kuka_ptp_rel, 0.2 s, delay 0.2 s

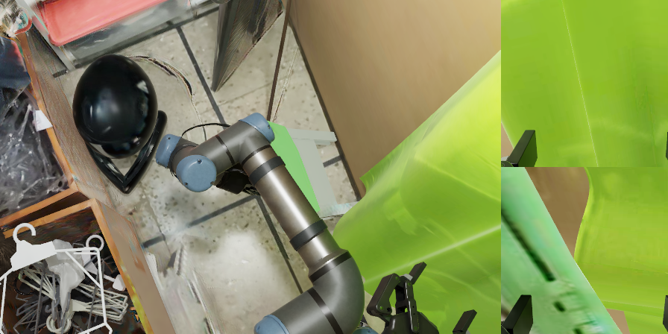R joints 99 -69 73 -38 -127 67, 419 -157 334, -56 -70 -45, -28 -35 89, 88. L joints -138 -84 -34 -82 77 13, 128 -240 942, 43 -84 -33, -90 -41 -15, 88. Camera 207 18 1808, 20 -9 -98, -39 -92 0

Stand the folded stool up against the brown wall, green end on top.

R: PTP_REL {A1 -0.37, A2 -0.36, A3 0.03, A4 0.71, A5 -1.04, A6 -0.15}
R: GRIP(87.5)
